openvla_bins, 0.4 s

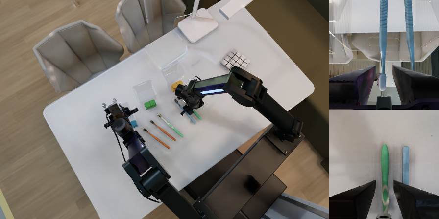R 164 3 1033, 15 37 92, -78 62 -13, 29. L -234 -13 909, -43 -68 59, -88 47 -10, 24. Camera 1032, 0 -21 -98

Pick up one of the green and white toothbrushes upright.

128 129 133 127 128 128 0 146 144 111 128 128 129 79
